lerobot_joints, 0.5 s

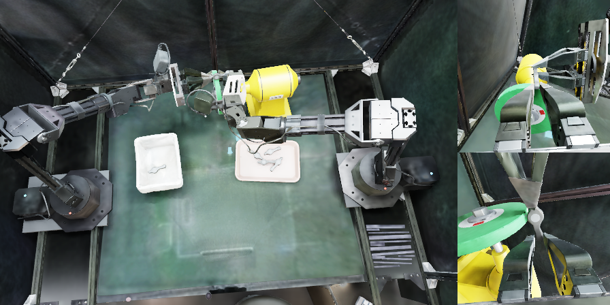R joints -12 13 4 -77 65 24, 294 -32 242, 92 14 -36, 37 -11 92, 13. L joints 46 9 29 -127 51 124, 289 26 242, 16 -99 -2, -94 -16 30, 8. Camera -221 -6 1044, 32 -1 -95, -7 -100 -1
{"right_j1.pos": -11.6, "right_j2.pos": 13.3, "right_j3.pos": 4.4, "right_j4.pos": -76.5, "right_j5.pos": 64.7, "right_j6.pos": 24.0, "right_grip.pos": 22, "left_j1.pos": 46.3, "left_j2.pos": 9.0, "left_j3.pos": 29.2, "left_j4.pos": -127.0, "left_j5.pos": 50.6, "left_j6.pos": 124.2, "left_grip.pos": 13}

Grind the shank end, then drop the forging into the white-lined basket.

{"right_j1.pos": -11.3, "right_j2.pos": 14.6, "right_j3.pos": 4.5, "right_j4.pos": -78.5, "right_j5.pos": 65.0, "right_j6.pos": 24.9, "right_grip.pos": 0, "left_j1.pos": 46.4, "left_j2.pos": 9.0, "left_j3.pos": 29.7, "left_j4.pos": -127.2, "left_j5.pos": 50.6, "left_j6.pos": 124.4, "left_grip.pos": 0}
